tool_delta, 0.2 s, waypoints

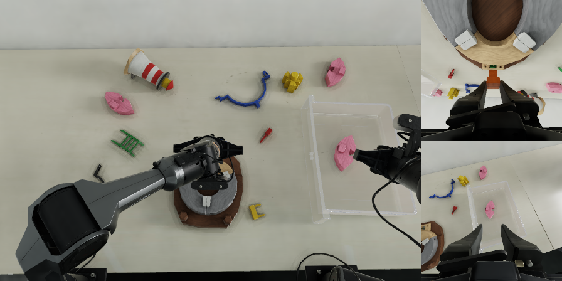R 355 596 235, 14 84 53, 96 2 -28, 36. L -1 746 328, 7 85 52, -100 5 5, 25. Camera 834, 0 91 42, 100 0 0

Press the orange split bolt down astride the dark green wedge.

R503508507496503501500 L502500501497501503489
